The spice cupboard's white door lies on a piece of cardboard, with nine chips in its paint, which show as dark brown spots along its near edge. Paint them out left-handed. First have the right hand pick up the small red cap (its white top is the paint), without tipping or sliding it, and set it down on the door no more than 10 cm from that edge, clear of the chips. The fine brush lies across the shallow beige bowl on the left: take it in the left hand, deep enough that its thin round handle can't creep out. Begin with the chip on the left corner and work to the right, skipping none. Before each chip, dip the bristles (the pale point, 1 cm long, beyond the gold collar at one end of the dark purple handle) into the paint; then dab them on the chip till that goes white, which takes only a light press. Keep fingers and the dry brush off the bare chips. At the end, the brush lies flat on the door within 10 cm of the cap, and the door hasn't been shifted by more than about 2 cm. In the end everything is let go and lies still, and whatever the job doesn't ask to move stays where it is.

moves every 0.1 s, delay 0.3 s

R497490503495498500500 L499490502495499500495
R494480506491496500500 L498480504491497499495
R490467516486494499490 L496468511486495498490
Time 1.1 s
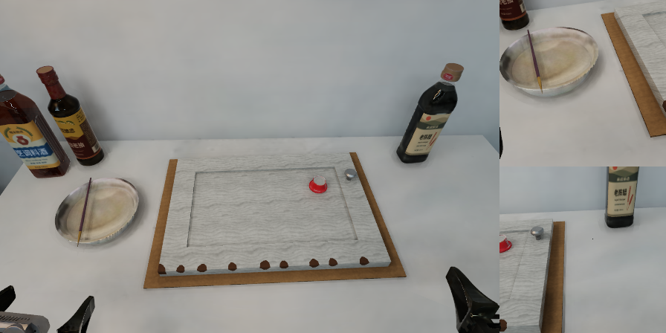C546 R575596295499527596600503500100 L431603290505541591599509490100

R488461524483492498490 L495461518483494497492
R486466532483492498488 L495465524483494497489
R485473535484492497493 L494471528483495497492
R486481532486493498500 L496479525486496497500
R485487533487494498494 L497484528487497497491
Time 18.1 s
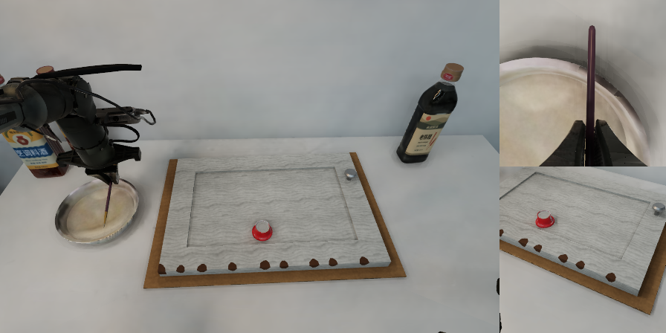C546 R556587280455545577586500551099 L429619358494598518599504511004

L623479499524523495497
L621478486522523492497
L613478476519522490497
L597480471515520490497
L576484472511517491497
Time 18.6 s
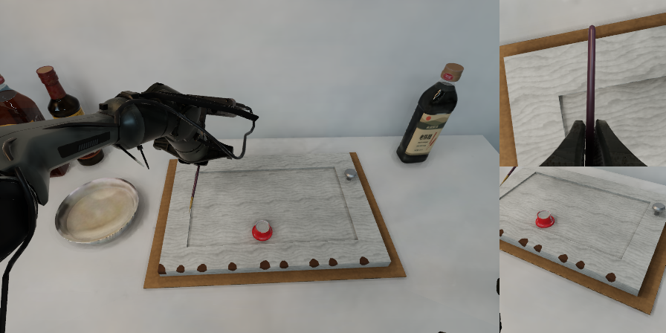C546 R556587280455545577586500551099 L477612363504587549598505482004

L549490480507512494497
L524496490504506497497
L508500497503503499497
L502501499
hold
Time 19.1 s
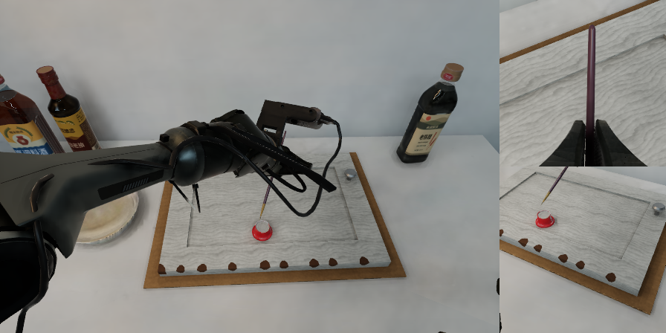C546 R556587280455545577586500551099 L511605353528576559591498460004

hold
hold
hold
hold
hold
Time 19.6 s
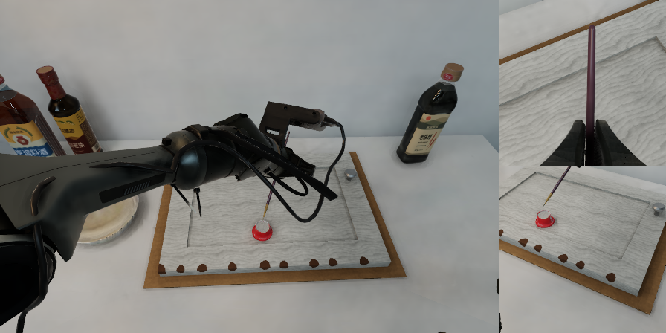C546 R556587280455545577586500551099 L512605353528575560591499459004

hold
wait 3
L500504500
L500508499499500501497
L500510499
L500512499
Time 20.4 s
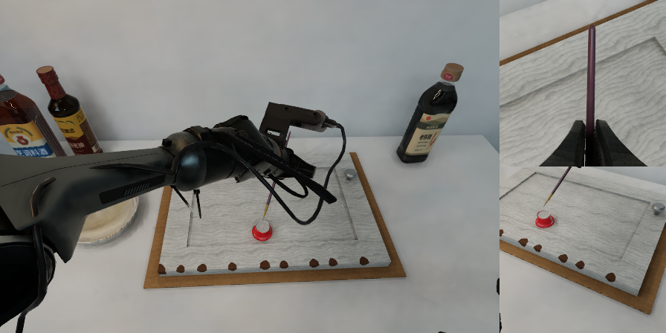C546 R556587280455545577586500551099 L512605353529574561591499458004

L499512499
L499513499
L500515500
L500515500
L500512500
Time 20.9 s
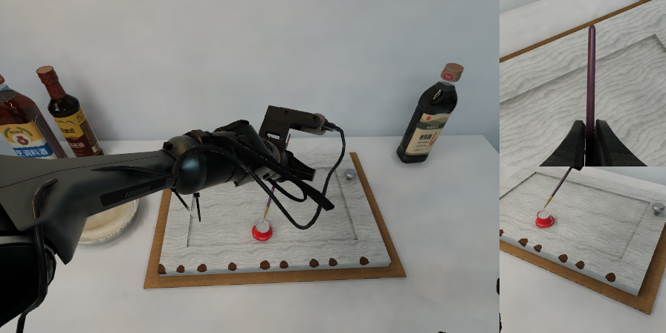C546 R556587280455545577586500551099 L512607353529574561591499458004

L500510500
L500508500
L500508500
L499508500
L499507500
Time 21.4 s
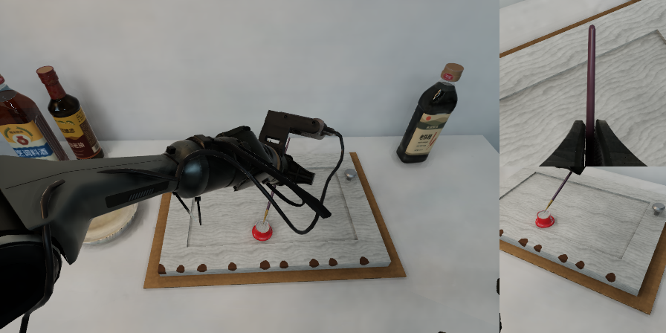C546 R556587280455545577586500551099 L512609353529574561591499458004

L499506500
L499504500
hold
hold
hold
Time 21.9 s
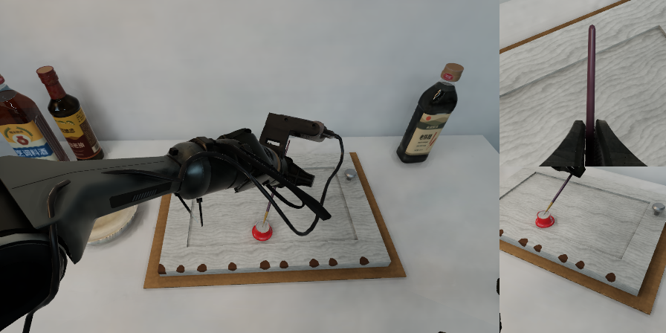C546 R556587280455545577586500551099 L512610353529574560591499458004

hold
L499493500
L499487500
L491485496500502501497
L484483492499504500497
L473486486499507501497
L465492483498509501497
L472495487499507500497
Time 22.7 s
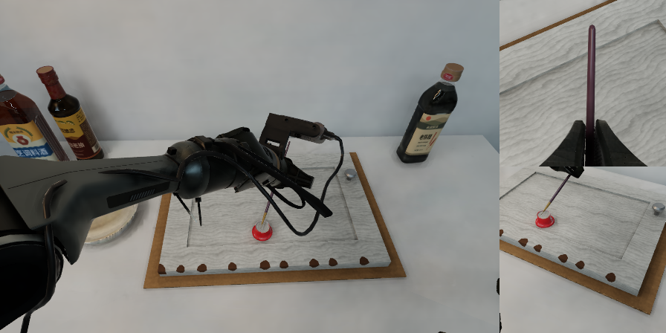C546 R556587280455545577586500551099 L511609351529576559590500456004

L473496486499507500497
L470497484499508500497
L475496486499507500497
L473498486499508500497
L470500484499508500497
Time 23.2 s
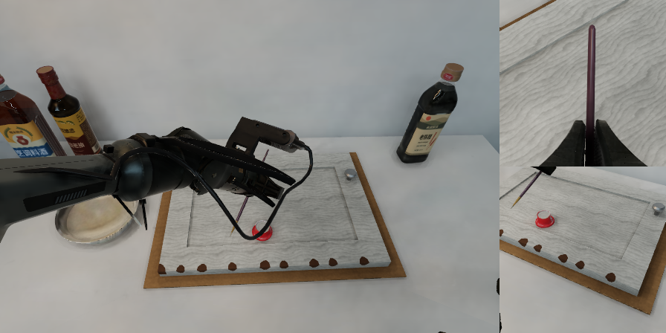C546 R556587280455545577586500551099 L499608344533579552584501446004

L474500485500508500497
L473502484499508501497
L470503482498508501497
L474503483498508501497
L476505483498508500497
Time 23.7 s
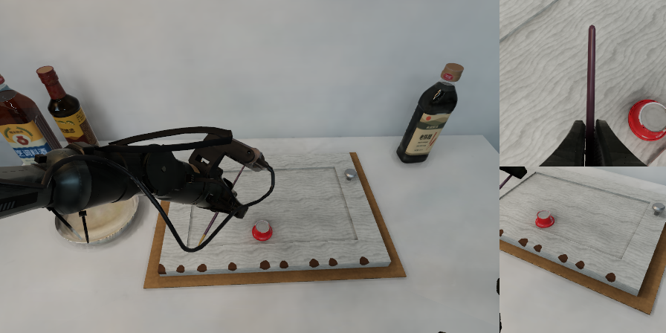C546 R556587280455545577586500551099 L487610337537581546577500436004

L478507484498507500497
L485508487498506499497
L491508491499504499497
L498507496
L501508498
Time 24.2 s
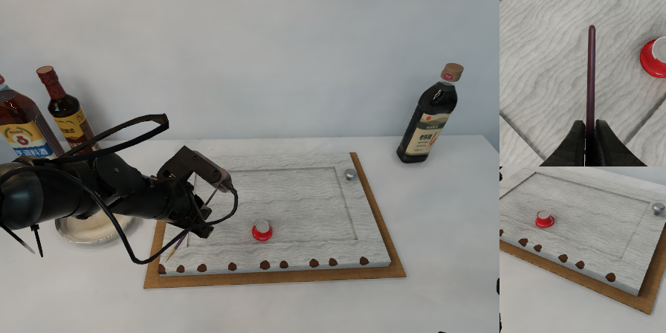C546 R556587280455545577586500551099 L476614331540583540570501429004

L502509502
L502511503
L503498505
L504487506
L511478510499496499497
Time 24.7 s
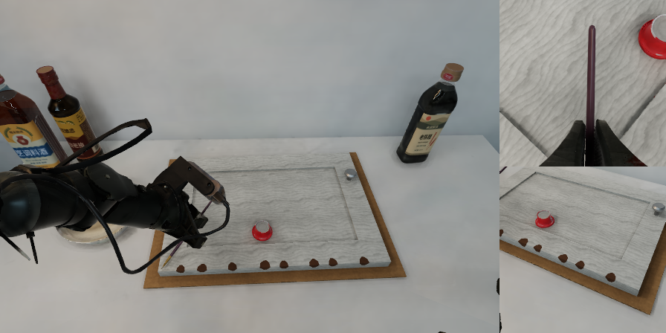C546 R556587280455545577586500551099 L475617330542582539568500427004

L519472512501495498497
L529474514502493496497
L535477517502491496497
L530482517502492496497
L530487519502491497497
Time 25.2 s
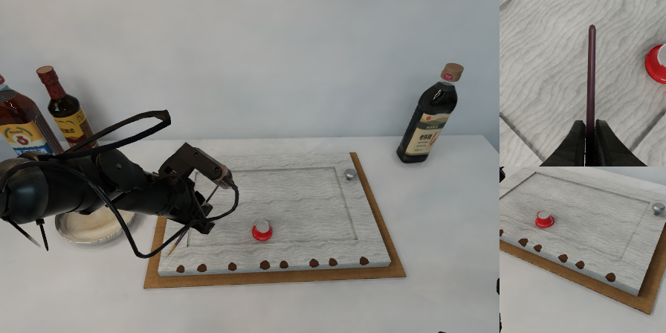C546 R556587280455545577586500551099 L478612334540582541571501430004

L533488520503490497497
L529489518503491497497
L530489519503490496497
L533489521503490496497
L528491517502491497497
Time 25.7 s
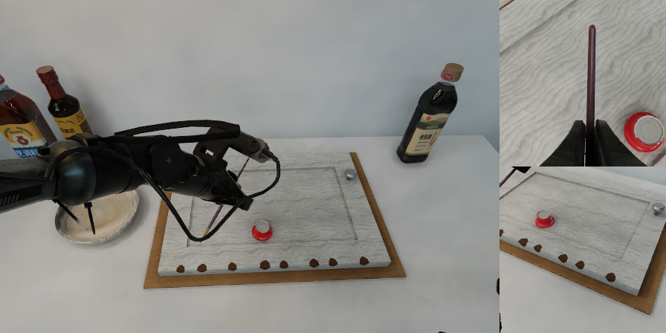C546 R556587280455545577586500551099 L491607340537580548579500439004

L529492517502491497497
L529494516502490498497
L526495514502491498497
L522498512502492498497
L519500511501494499497
